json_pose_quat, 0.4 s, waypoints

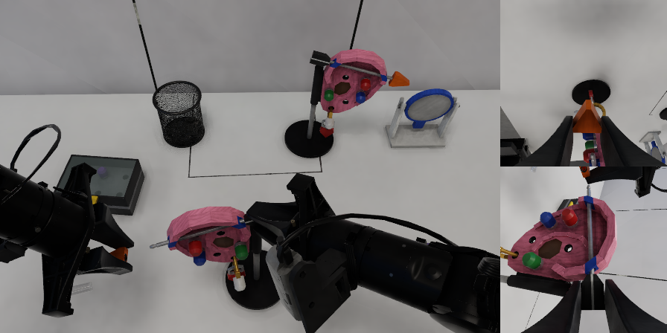R 253 -9 206, 53 78 -33, 23 24 94, 19. L 228 159 172, 10 -44 -89, 99 5 9, 23. Camera 2 0 623, 62 0 -78, -1 -100 -1
{"right": {"position": [0.253, -0.009, 0.206], "rotation": [0.158, 0.260, 0.773, 0.557], "gripper": 0.019}, "left": {"position": [0.228, 0.159, 0.172], "rotation": [0.195, 0.678, 0.698, -0.127], "gripper": 0.023}}

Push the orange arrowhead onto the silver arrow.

{"right": {"gripper": 0.000}, "left": {"position": [0.233, 0.143, 0.181], "rotation": [0.211, 0.633, 0.735, -0.125], "gripper": 0.000}}
